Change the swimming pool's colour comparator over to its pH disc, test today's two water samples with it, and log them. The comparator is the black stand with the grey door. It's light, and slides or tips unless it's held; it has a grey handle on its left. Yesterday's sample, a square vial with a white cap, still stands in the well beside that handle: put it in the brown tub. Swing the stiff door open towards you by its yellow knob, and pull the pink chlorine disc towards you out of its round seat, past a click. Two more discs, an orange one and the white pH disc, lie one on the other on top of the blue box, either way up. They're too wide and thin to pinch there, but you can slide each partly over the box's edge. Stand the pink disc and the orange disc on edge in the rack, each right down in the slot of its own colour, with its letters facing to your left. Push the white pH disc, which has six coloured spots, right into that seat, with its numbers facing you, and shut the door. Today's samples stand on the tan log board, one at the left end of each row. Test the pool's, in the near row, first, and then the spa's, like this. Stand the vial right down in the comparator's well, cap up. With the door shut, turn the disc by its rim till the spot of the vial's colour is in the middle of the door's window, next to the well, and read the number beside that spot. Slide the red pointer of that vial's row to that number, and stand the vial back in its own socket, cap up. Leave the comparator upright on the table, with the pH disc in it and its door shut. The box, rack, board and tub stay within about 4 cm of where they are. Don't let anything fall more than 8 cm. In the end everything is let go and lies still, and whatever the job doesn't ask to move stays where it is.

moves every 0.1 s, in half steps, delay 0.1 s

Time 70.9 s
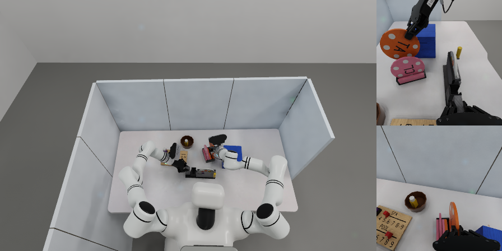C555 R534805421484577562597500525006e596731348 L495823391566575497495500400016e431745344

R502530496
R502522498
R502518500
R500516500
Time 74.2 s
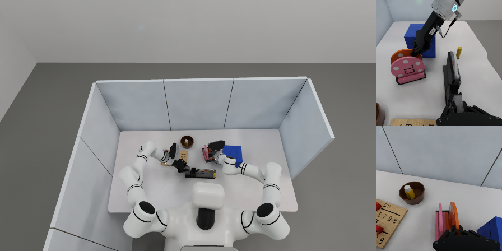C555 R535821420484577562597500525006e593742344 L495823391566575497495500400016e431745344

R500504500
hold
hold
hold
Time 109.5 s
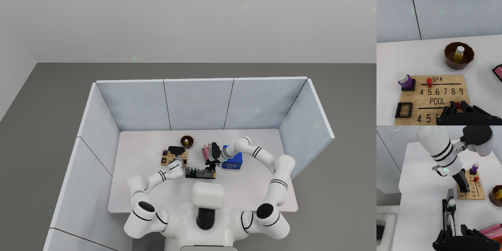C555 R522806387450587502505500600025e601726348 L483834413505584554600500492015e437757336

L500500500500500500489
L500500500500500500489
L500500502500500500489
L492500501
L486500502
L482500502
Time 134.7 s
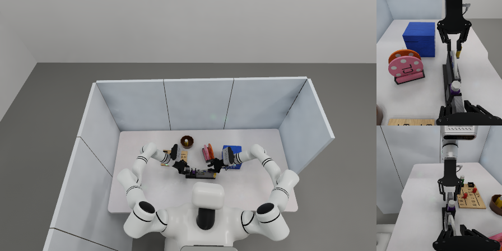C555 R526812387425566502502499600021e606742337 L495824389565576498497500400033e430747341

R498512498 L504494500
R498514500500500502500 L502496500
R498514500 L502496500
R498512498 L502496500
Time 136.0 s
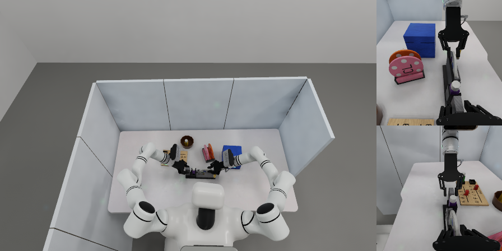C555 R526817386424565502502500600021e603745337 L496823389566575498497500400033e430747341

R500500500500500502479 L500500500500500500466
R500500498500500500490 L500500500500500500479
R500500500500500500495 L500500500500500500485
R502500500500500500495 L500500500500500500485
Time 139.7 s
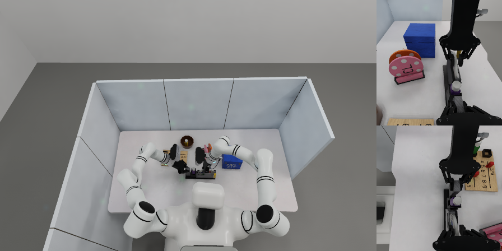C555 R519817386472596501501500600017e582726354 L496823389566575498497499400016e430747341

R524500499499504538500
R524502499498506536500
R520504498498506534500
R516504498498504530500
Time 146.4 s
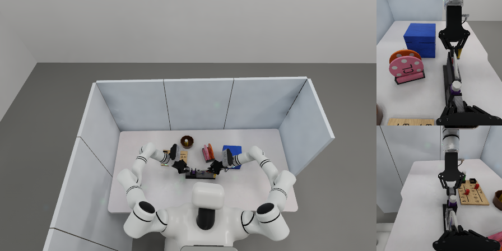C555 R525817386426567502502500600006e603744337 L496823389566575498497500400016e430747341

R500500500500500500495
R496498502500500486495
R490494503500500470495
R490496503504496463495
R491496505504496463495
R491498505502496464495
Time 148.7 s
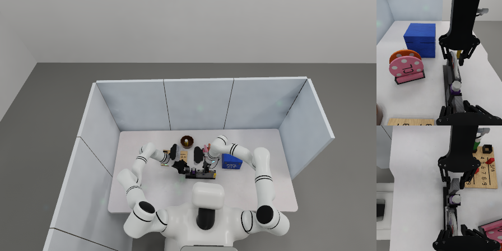C555 R520817387481598500502500600025e577723356 L496823389566575498497500400029e429747341

hold
hold
R510466497501502508500 L497462506500494502500
R519434494500502518500 L495422511500488502500
R536428498501504528500 L481442526504478503500
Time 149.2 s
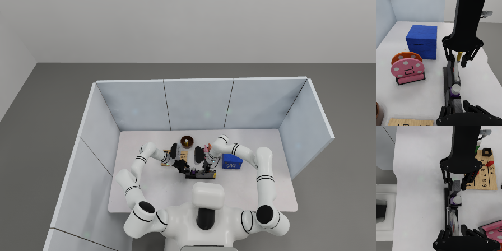C555 R519813385476597500501500600025e582722355 L497818389566575499501498400029e427746340

R544438497502504532500 L470484536503466506500
R548442494500504532500 L468504536501462506500
R546442495500504532500 L472504538501464506500
R530468498500504518500 L472506538501462506500
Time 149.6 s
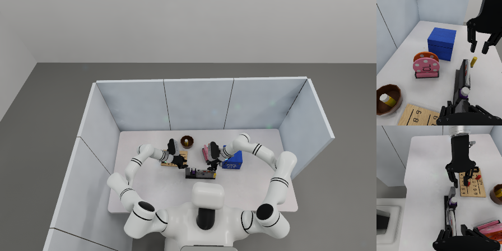C555 R526799384455589501501500600025e602720349 L493813396562577514524499403029e419745336

R516494500498504504500e518512486 L476504537501462506500
Re502510496 L476504535501464506500
R500502496 L474502537501464506500
L474504537501464506500e503512492
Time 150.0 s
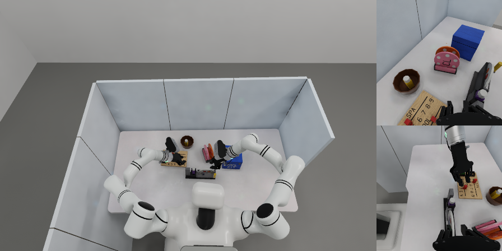C555 R528796384450587501502500600025e607722345 L488813403553579530551498414029e417745333

L476504537501464506500e509516495
L482504532498464504500
L482504532498466504500
L482504534498466504500
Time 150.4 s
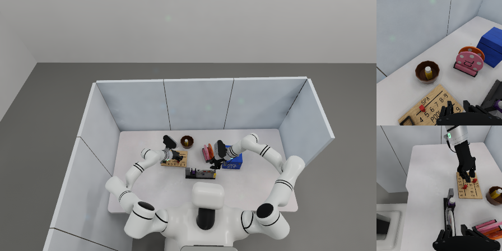C555 R529796384450587501503500600025e607722345 L483814411540581542573499432029e418747333

L484502534498466504500
L484504534498464504500
L484506534498464502500
L480514533498464502500
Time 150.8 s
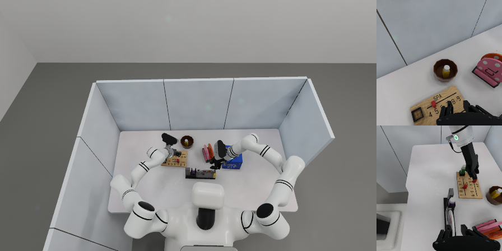C555 R529796384450587501503500600025e607722345 L478815418526583549589500454029e424749335

L478518533498464502500
L474534533498464502500
L472544532500466500500
L484532516500480500500e534520498
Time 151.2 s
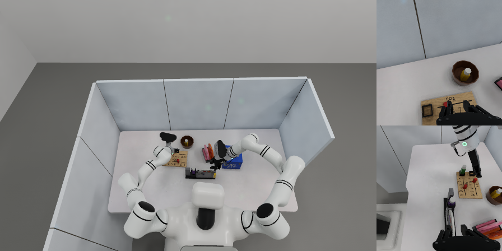C555 R529796384450587501503500600025e607722345 L472820425511584553598500480029e431752338

L493528511500490500500e528518495
L495536509500490500500
L491538505500490500500
L497524506500494500500
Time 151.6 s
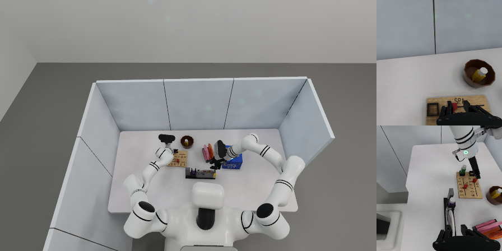C555 R529796384450587501503500600025e607722345 L468827427505584554600500491029e436755337

L498514504
L502510504
L504512502
L502514500
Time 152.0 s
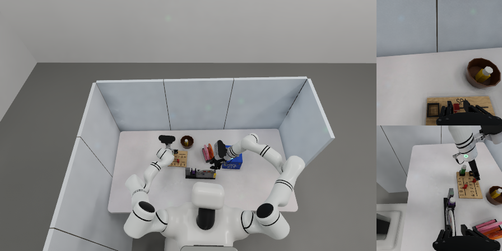C555 R529796384450587501503500600025e607722345 L468830428504584554600500493029e438755337

L502514500
L500514500
L500512500
L500512500e495494505
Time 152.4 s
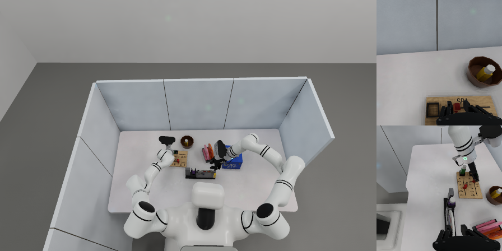C555 R529796384450587501503500600025e607722345 L468833428504584554600500493029e439756337

L502510500e495494505
L498500504
L498498504
hold
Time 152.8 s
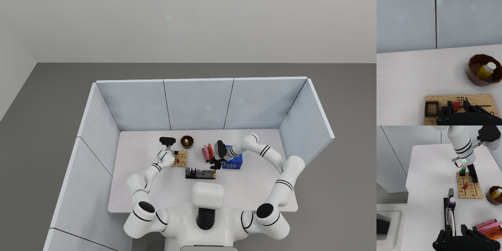C555 R529796384450587501503500600025e607722345 L469835428504584554600500492029e439755338

hold
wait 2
L498498500502500500471
L498498500502500500471
L498500500500500500482
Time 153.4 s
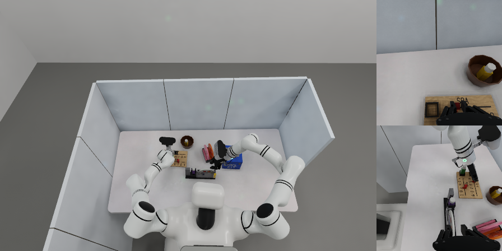C555 R529796384450587501503500600025e607722345 L469834428504584554600500493015e439755338

L498502500500500500489
L498502500500500500489
L500500500500500500489
L520500498
L542502497
L558502495
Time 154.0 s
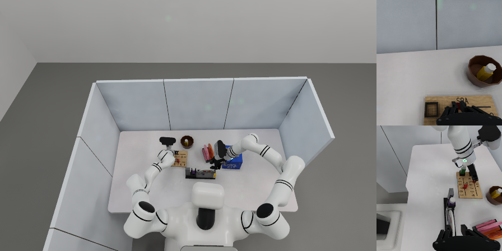C555 R529796384450587501503500600025e607722345 L470834428504584554600500493012e440755338

L560502495
L554502494
L546502495e520486518
L538502496e514482518
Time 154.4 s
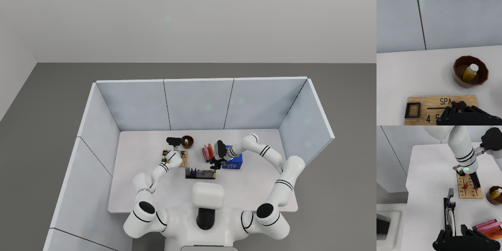C555 R529796384450587501503500600025e607722345 L481834428504584555600500493012e446755340

L516500498
L512500497
L516502496
L520502498
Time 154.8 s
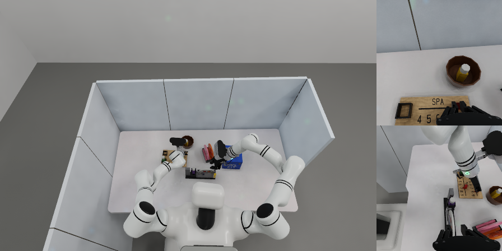C555 R529796384450587501503500600025e607722345 L485834427504584555600500493012e447753342

L520500498e508484515
L516502496e506482515
L512500499
L510500499
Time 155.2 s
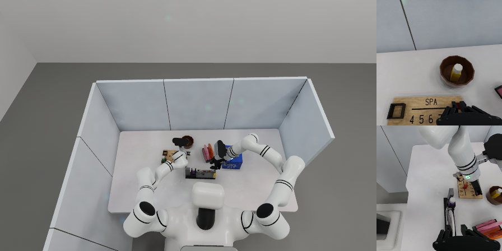C555 R529796384450587501503500600025e607722345 L488834427504584555600500492012e449752344

L508502497
L506502497
hold
hold
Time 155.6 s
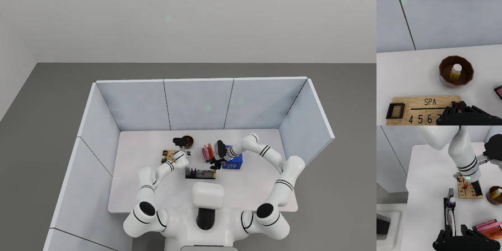C555 R529796384450587501503500600025e607722345 L489834427504584555600500493012e450751344

hold
L502502498500500500526
L502500498500500500526
L502500500500500500521
L500500500500500500505
hold
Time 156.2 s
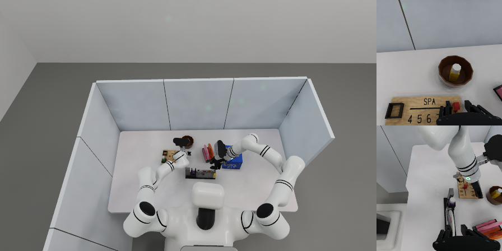C555 R529796384450587501503500600025e607722345 L489834427504584555600500493036e449751344

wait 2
L502456498500514500500
L502412498500528500500
L493416493500532500500
L486444482500532502500
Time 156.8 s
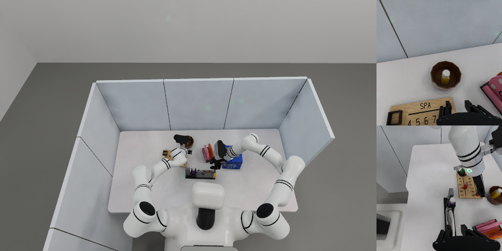C555 R529796384450587501503500600025e607722345 L492824425513584553598499478036e443748345

L494468468500534500500
L496476466500536500500
L498482464500536500500
L500480466500536500500e460492485
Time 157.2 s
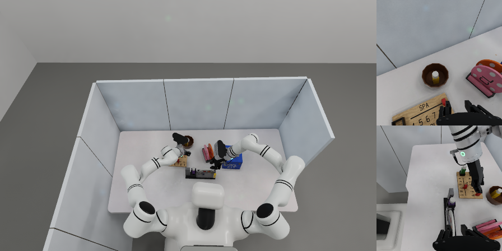C555 R529796384450587501503500600025e607722345 L493817419526584548588500452036e431744344

L500480464500536500500e464492486
L501482462498534498500
L501480462498534500500
L502478466500534500500
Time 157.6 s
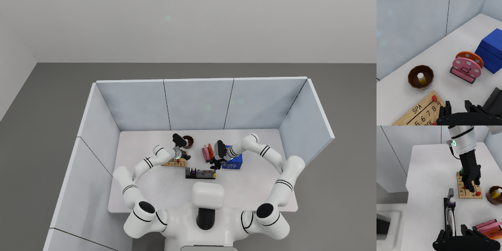C555 R529796384450587501503500600025e607722345 L494813410538584539571500430036e424742342

L504480465500536498500
L504482463498534498500
L506486463498534500500
L510488465500536500500
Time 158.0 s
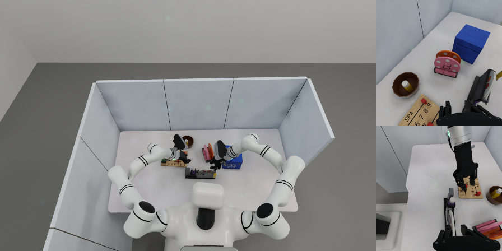C555 R529796384450587501503500600025e607722345 L496810402547584527549500413036e420738341

L516494468498536498500
L518500468498536498500
L524504469498532498500
L527506471498528500500
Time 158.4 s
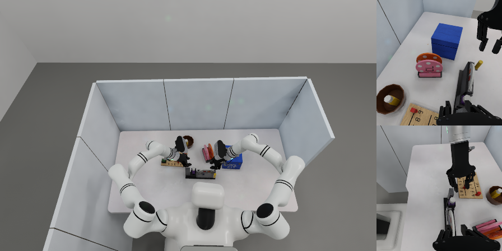C555 R529796384450587501503500600025e607722345 L498809396552584513524501403036e421737343

L523506477500522500500
L514502486500512498500e515510504
L511504489498510498500
L509506491498512500500
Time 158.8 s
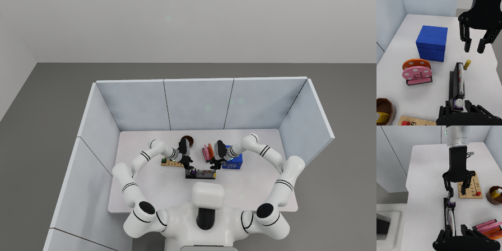C555 R529796384450587501503500600025e607722345 L502810392554584506510501401036e425738345

L512506486498512500500
L513504488500512500500
L510504487500512500500
L511504489500510500500
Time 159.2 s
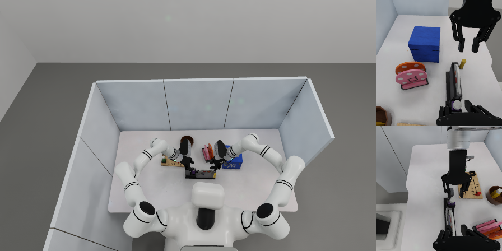C555 R529796384450587501503500600025e607722345 L504811390554584501502501400036e428738346

L509504491498508500500
L505502495
L504500498
hold
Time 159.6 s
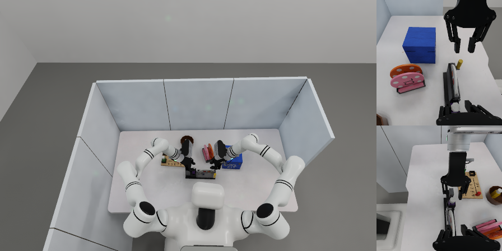C555 R529796384450587501503500600025e607722345 L505812389554584499497500400036e430738347

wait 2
L502514498
L502526498
L502528498
L500520500
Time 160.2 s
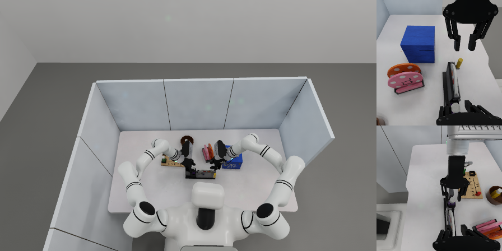C555 R529796384450587501503500600025e607722345 L505815388554584498497500400036e430739347

L500516500
L498516502
L498518500
L500516500
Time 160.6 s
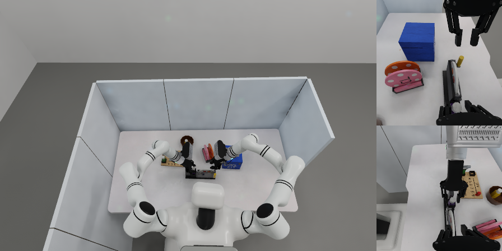C555 R529796384450587501503500600025e607722345 L505818388554584498497500400036e431741346

L500516500
L498514502
L498508500
hold
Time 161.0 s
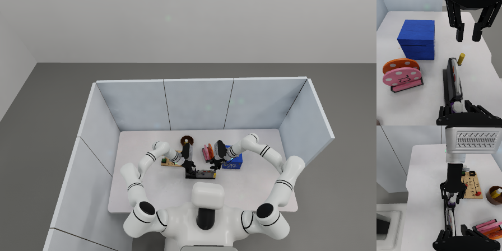C555 R529796384450587501503500600025e607722345 L505821388554584498497500400036e432742346

hold
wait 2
L498502502500500500463
L500500502500500500463
L500500500500500500476
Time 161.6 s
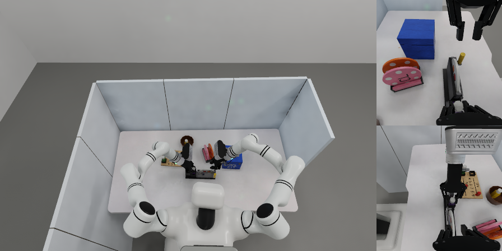C555 R529796384450587501503500600025e607722345 L505821388554584498497500400022e432742346

L502498500500500500481
L500498500500500500481
L500500500500500500481
L500474504
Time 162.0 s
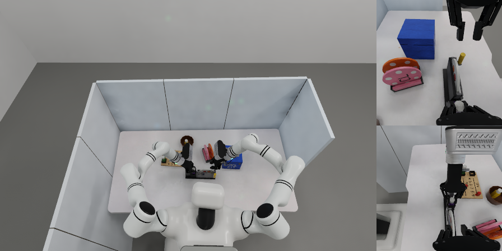C555 R529796384450587501503500600025e607722345 L505821388554584498497500400020e432742346

L499450506
L499434508
L499434506
L490430513502490500490
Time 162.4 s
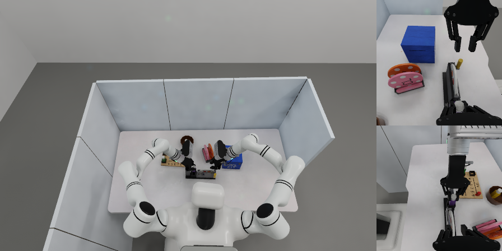C555 R529796384450587501503500600025e607722345 L505812389554584498497499400020e430738347

L478426519502480500490
L463454529502470500490
L454484536502464500490
L450500538502460502490
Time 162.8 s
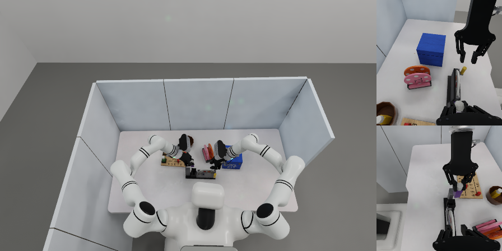C555 R529796384450587501503500600025e607722345 L502801392554584507514499401020e423733346

L454498538502460502490
L454498538502462500490e475510475
L452502536502462500490e479512476
L452506536502462502490
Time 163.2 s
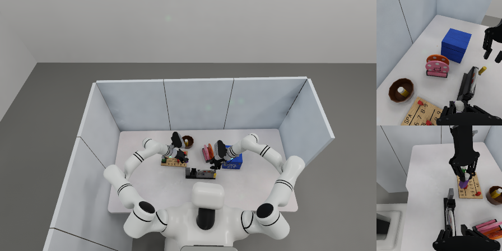C555 R529796384450587501503500600025e607722345 L493801400550584522542499409020e417734341

L452506536502462502490
L450506540502462502490
L450510540500462502490
L450510540500462500490
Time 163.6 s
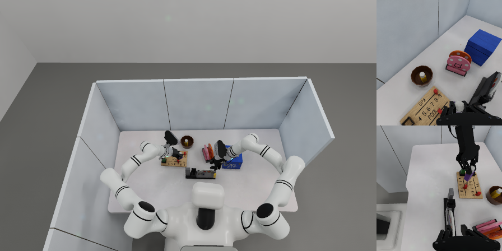C555 R529796384450587501503500600025e607722345 L483802407541584536566499425020e414736338

L452510540502462500490
L452512538502462502490
L454512538502462502490
L454512538500462500490e518524502
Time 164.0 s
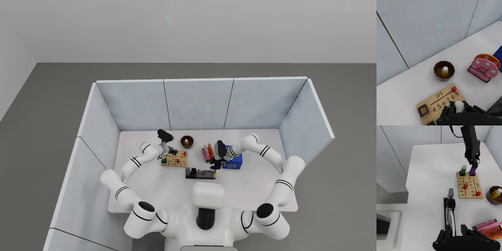C555 R529796384450587501503500600025e607722345 L473804416529584547585500448020e414737337

L454514536500462500490e523524503
L456514535500462500490
L456514535500462502490
L458524535500466502490
